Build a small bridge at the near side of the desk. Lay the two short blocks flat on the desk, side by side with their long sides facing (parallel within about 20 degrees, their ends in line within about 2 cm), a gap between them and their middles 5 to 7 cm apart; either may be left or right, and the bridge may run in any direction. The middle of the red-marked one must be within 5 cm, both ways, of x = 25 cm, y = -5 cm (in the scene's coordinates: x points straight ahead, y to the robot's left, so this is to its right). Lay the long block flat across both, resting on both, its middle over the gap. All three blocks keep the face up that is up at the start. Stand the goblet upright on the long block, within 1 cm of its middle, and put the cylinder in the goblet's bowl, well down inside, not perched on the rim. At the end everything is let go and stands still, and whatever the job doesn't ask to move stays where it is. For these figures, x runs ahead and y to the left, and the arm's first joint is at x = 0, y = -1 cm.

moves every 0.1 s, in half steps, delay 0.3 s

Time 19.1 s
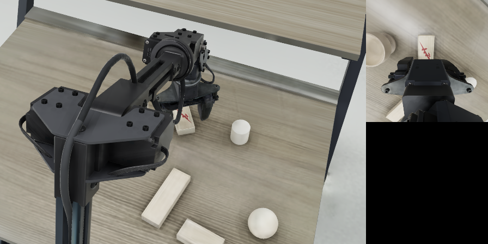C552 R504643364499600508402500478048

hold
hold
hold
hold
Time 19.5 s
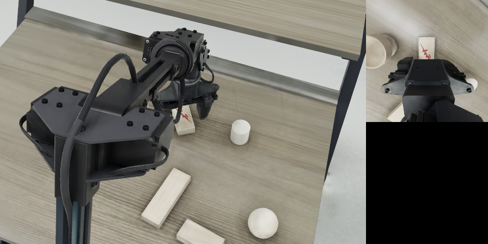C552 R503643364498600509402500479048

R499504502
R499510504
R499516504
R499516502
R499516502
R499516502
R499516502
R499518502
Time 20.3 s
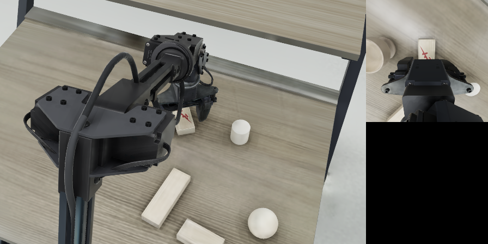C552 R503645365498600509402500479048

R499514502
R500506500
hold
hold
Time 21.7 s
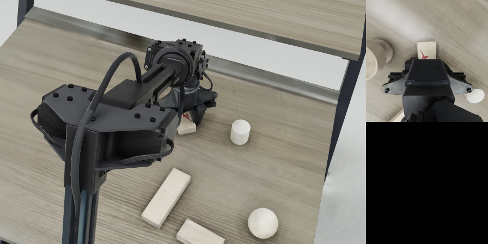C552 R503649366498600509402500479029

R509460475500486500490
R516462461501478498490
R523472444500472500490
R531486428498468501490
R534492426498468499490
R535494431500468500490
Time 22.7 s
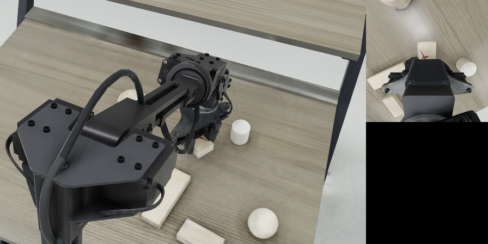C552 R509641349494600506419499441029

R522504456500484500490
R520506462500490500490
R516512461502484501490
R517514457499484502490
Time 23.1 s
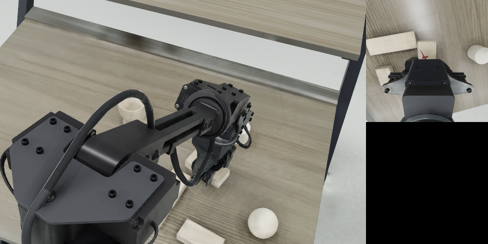C552 R514643337493600504435498424029

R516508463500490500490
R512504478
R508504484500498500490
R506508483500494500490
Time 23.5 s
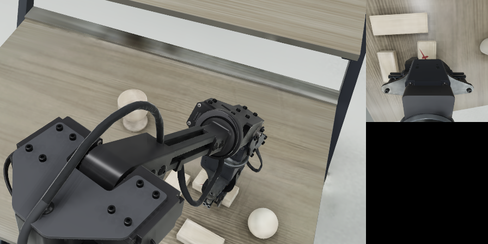C552 R516645330492600503445498416029

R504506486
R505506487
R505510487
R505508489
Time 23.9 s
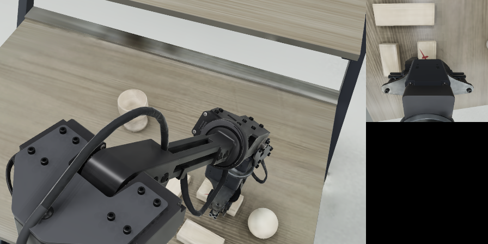C552 R518646328492600503448499415029

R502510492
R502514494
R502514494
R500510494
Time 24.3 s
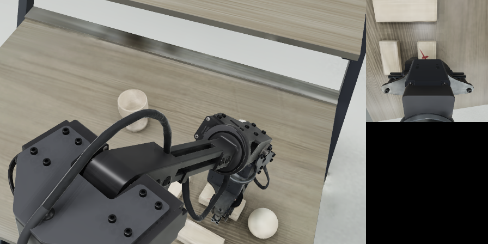C552 R518647327493600504448500415029

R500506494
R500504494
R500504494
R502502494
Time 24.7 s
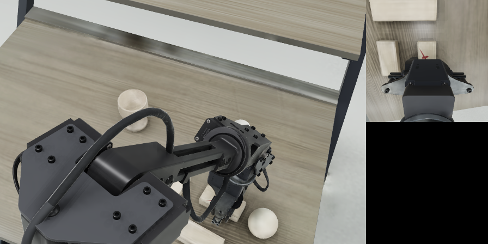C552 R519648327493600504448500414029

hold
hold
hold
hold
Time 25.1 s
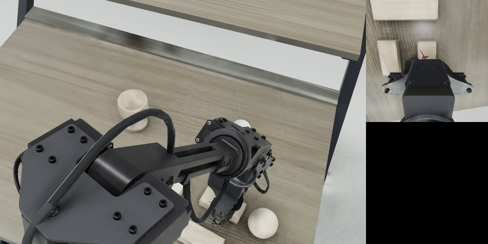C552 R519648326493600504448500415029

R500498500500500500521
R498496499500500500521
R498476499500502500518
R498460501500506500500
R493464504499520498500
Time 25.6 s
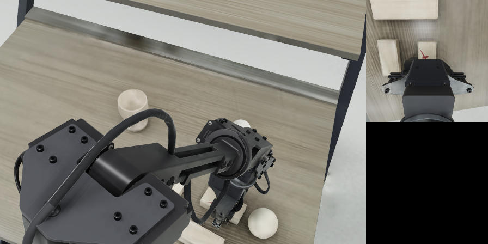C552 R519648326493600504448500415039

R486474505499534498500
R482484506499534498500
R480488507497532497500
R481490508497530497500
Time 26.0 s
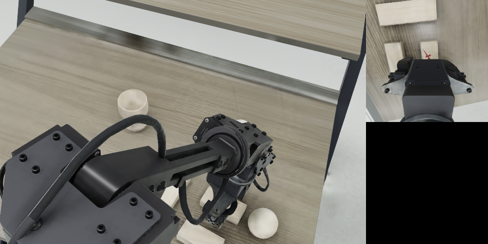C552 R518645325492600504438498422049

R481494503497526497500
R482496504497526497500
R482494504497528497500
R484494504497528495500
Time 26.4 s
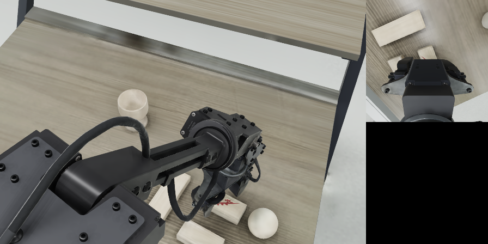C552 R515643327493600505419497441049

R484494504497528495500
R484496504497530497500
R484496504499530496500
R482496504499528496500
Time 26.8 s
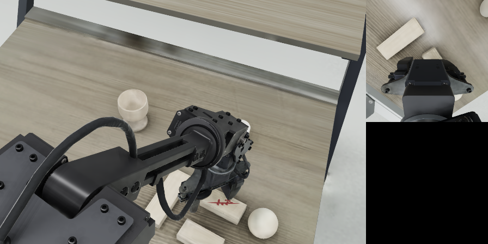C552 R512642327494600504408496462049

R484496504497528495500
R486496505497528495500
R484496504497528497500
R484496504499528498500
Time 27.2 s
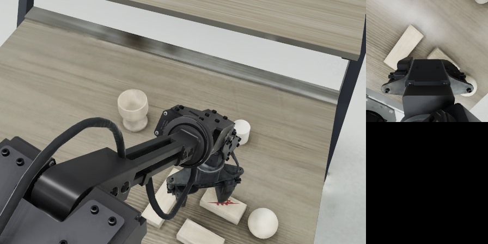C552 R509642328495600503401496487049

R482498504497528495500
R482498504497528495500
R482498504497526497500
R482498504499528496500
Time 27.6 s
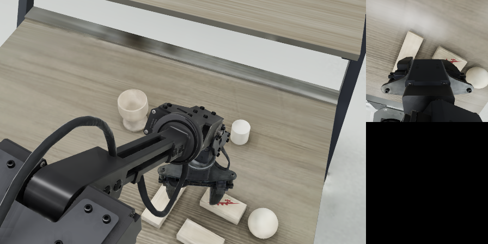C552 R506642328496600502401496511049

R482500504497530495500
R480500505499530496500
R478500505499528498500
R486498505499514496500
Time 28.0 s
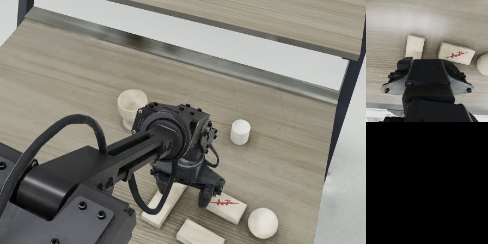C552 R503643329497600501407497535049

R488500505
R487504503
R486506505499498498500
R487506503
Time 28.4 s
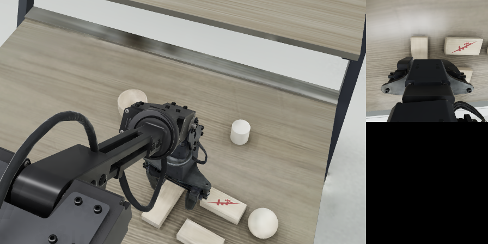C552 R500643329498600500414498551049

R487506503
R491502502
hold
hold
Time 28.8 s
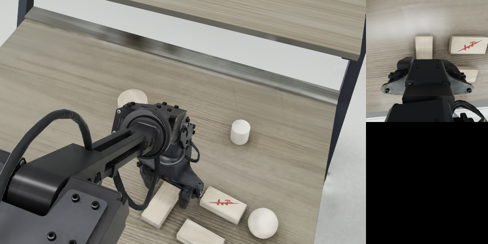C552 R498644330498600500414498552049

hold
R499506502
R499512502
R501516498
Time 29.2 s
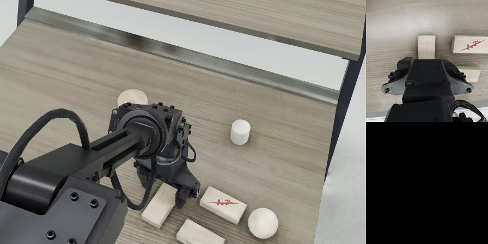C552 R497644330499600500414499551049

R501516498
R501516498
R499516498
R500516500
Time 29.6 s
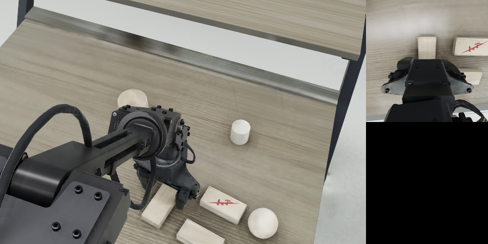C552 R497646331499600501414499551049

R501512498
R501506498
hold
hold
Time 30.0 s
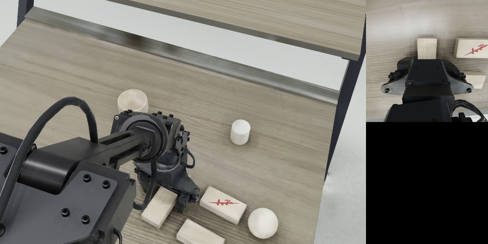C552 R497649331500600501414499551049

hold
R500500500501500498460
R500500500500500500460
R498500499500500500466
R500500500500500500472
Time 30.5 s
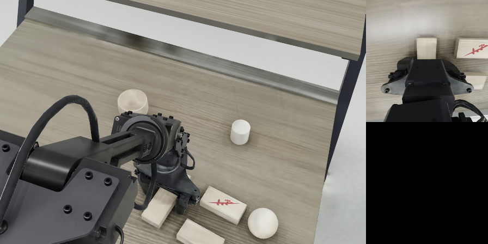C552 R497649330500600501414500551042

R500500500500500500472
R500500500500500500472
R502482499
R503464497
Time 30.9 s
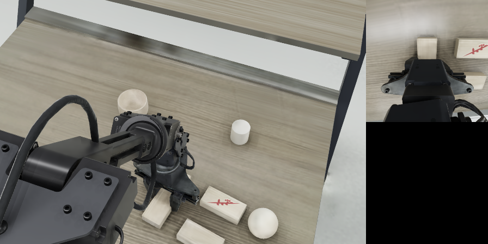C552 R497649330500600501414500551030

R517460492
R528462487
R547470477
R555478471502506501490
R545486477502508501490
R538496481502508501490
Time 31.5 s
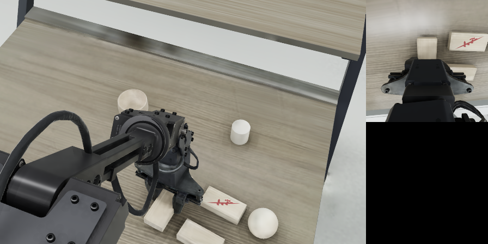C552 R499644327499600498412500548030

R535500484
R533502484
R526502486
R521500491
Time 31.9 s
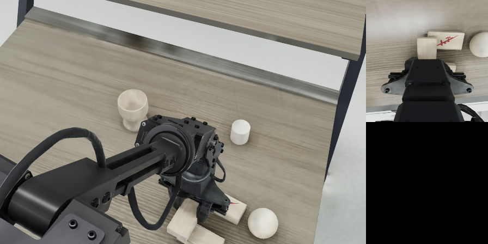C552 R507643323499600498413500549030

R516504494
R516506496
R513506497
R509510498
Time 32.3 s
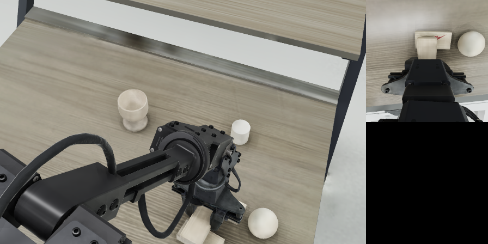C552 R511643320500600499414500550030

R507512498
R504510499
R504504499
hold
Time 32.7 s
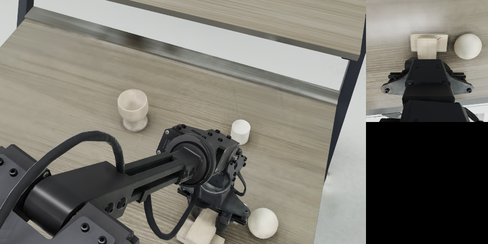C552 R512644320500600500414500551030

hold
hold
hold
hold
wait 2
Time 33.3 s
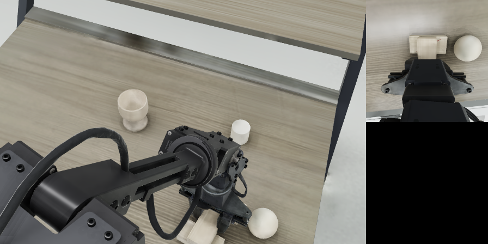C552 R513645320500600500414500551030

hold
R499498502500500500528
R502496501500500500528
R499478502500500500523
R499460502500500500505
R485458525500488500500
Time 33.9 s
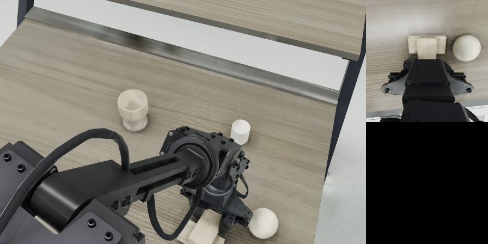C552 R513645320500600500414500551042

R472462553502478499500
R462468560502474499500
R455474563502470501500
R454478565500466500500
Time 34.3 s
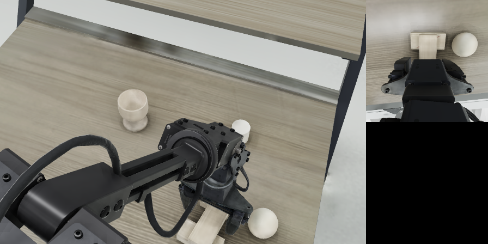C552 R512641321499600498413500548056

R462484550500474500500
R460488550499472502500
R458486557499466502500
R465488549500474500500
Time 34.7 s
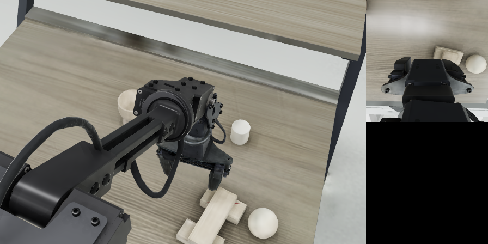C552 R505635333501600500405500532056

R461492548499474502500
R457488555499468502500
R463492546500474500500
R457494547498474501500
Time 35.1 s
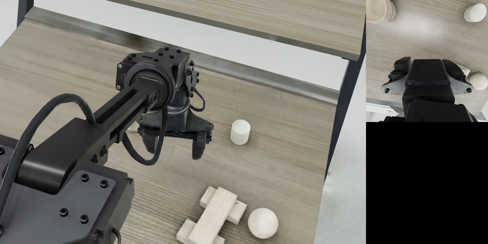C552 R499633342501600501401501514056

R455494554498470501500
R460494551499474502500
R462500542499480502500
R465502538499484502500
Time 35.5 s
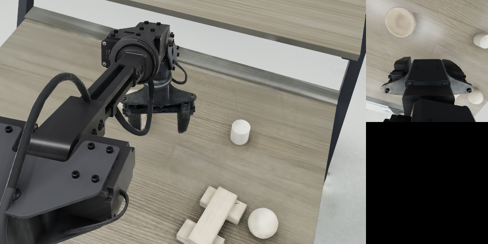C552 R493631352501600501400501496056

R469502533498486501500
R472502528498488501500
R476502523499488502500
R479500515500492500500
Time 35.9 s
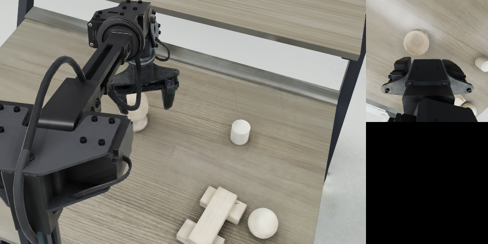C552 R488630360500600501401501483056

R480502513
R482502512
R485504511
R485506509
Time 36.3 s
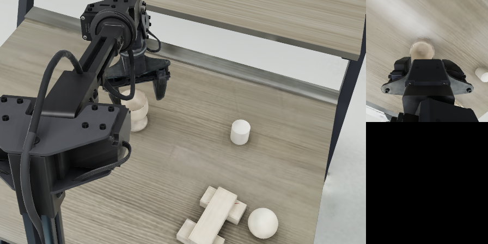C552 R485631364500600502403501477056

R487508509
R488506505
R491502504
R491498502
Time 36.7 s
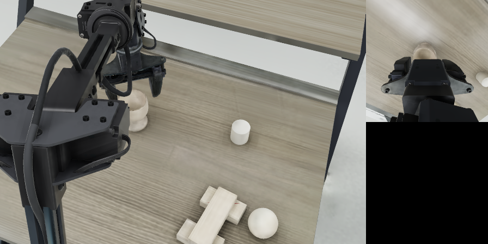C552 R484632366500600502403501476056

R491498502
R491498502
R491498502
R494498500
hold
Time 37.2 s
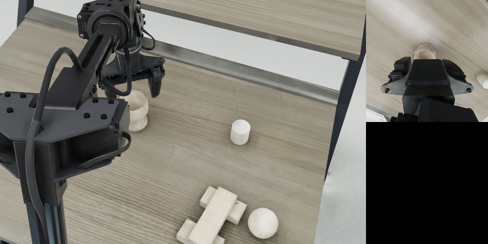C552 R483633367500600501403500476056

hold
hold
hold
R499506502
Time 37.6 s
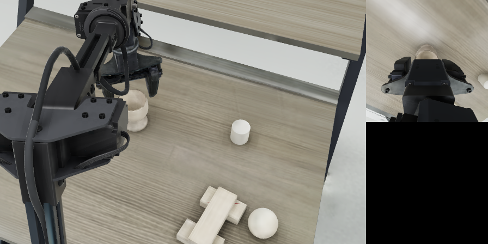C552 R483633367500600501403500476056

R499512504
R500516506
R499514504
R501512502
R502514501
R503514497
R505516497
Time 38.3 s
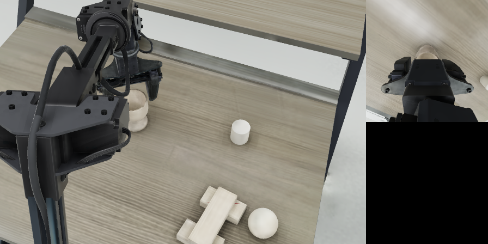C552 R483635367500600500403500476056

R503514497
R505514497
R505514495
R506518493
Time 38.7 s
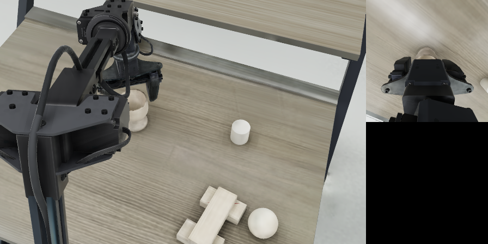C552 R483636368500600502403501476056

R505518495
R505514497
R505508497
R502504499
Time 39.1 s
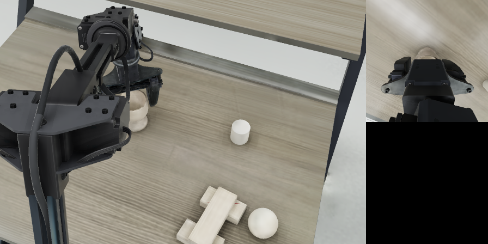C552 R482639367500600502403501476056

R504502499
R504502499
R502502499
hold
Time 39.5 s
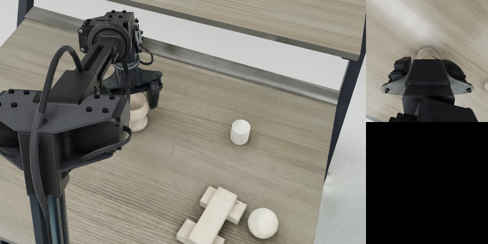C552 R482640367500600501403500476056

hold
hold
R502500501500500500460
R502500501500500500460
R500502500500500500460
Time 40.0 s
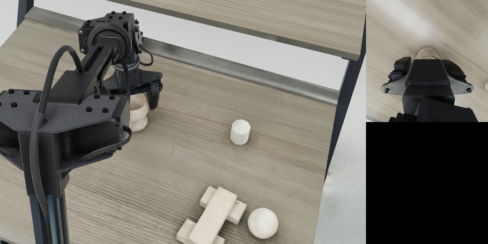C552 R482640367500600501403500476056

R500500500500500500460
R500500500500500500460
R501482498
R503464497
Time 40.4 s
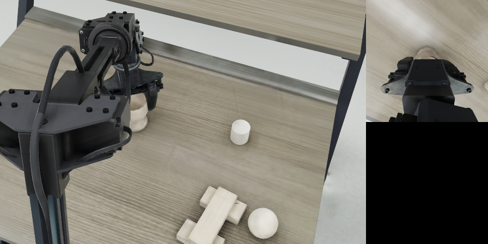C552 R483640367500600502403501476048

R515462473500510500490
R531466452502520501490
R542466443502526501490
R545474439502530501490
R545476439502530501490
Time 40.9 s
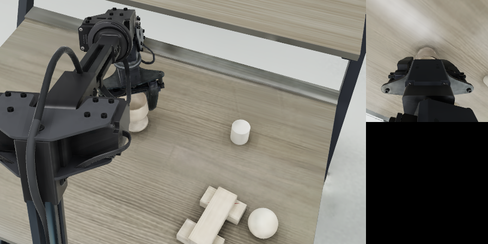C552 R484637363500600500402500478048

R536480449502526501490
R538482450504528499490
R539484444504532499490
R533484451502528501490
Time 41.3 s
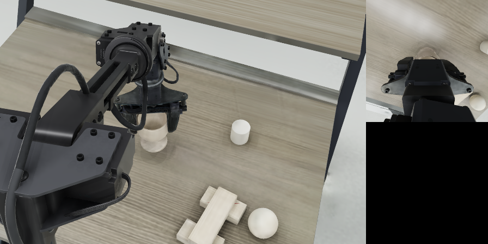C552 R492633351500600499400500496048

R535484451502528501490
R537486444502530501490
R534488449502528501490
R536488449502526499490
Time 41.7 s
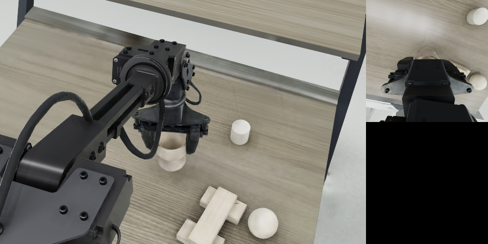C552 R499631341500600499401500514048

R534490449502524501490
R533492453502522501490
R529492462502518499490
R519494476502514499490
